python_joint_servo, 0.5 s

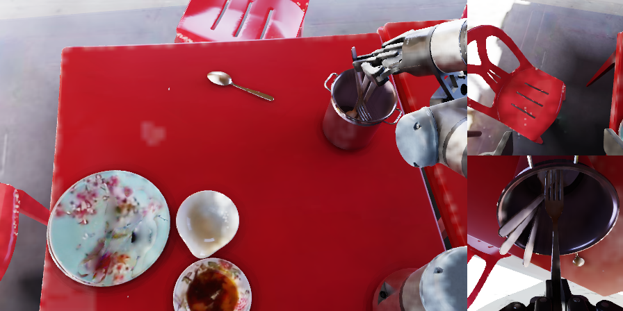R joints -92 -74 -145 -15 110 155, 419 -444 198, 57 32 -76, -48 88 1, 12. L joints -45 -53 -111 -86 70 41, 373 439 430, 47 -1 -88, 0 -100 1, 88. Camera 1 -5 875, 42 -19 -89, -35 -93 4
right.servo_j([-1.610, -1.298, -2.522, -0.259, 1.911, 2.713])
right.gripper.move(0.012)
left.servo_j([-0.786, -0.923, -1.930, -1.504, 1.226, 0.716])
left.gripper.move(0.088)

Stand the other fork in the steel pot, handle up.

right.servo_j([-1.733, -1.444, -2.674, 0.152, 2.053, 2.668])
right.gripper.move(0.000)
